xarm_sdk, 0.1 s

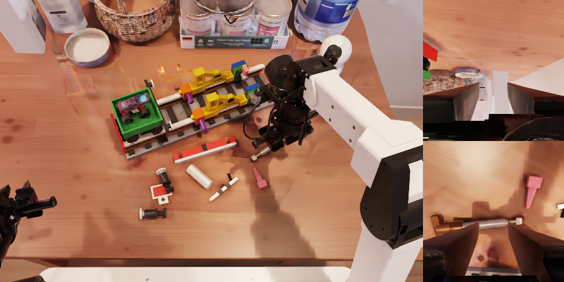R 346 -176 82, -5 -3 -100, -50 87 0, 34. L 205 349 150, 79 20 -58, -25 97 0, 34. Camera 3 -4 784, 45 -2 -90, 2 -100 3
right.set_servo_cartesian([346.2, -176.0, 81.5, 179.8, -3.3, -150.3])
right.set_gripper_position(328)
left.set_servo_cartesian([204.9, 348.9, 149.7, -179.9, 54.2, -165.5])
left.set_gripper_position(334)

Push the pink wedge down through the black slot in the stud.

right.set_servo_cartesian([327.6, -166.2, 78.5, 180.3, -3.5, -152.9])
right.set_gripper_position(332)
left.set_servo_cartesian([205.0, 348.9, 150.0, -180.0, 54.3, -165.6])
left.set_gripper_position(328)
